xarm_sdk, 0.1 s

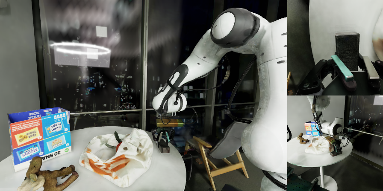R 516 -133 31, -2 3 -100, 59 80 1, 48. Camera 7 468 429, 75 -65 -13, -66 -75 2
arm.set_servo_cartesian([515.8, -132.9, 30.6, 179.4, -2.0, 143.6])
arm.set_gripper_position(467)

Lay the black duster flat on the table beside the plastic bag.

arm.set_servo_cartesian([518.9, -134.8, 22.9, 179.9, -0.5, 143.0])
arm.set_gripper_position(678)
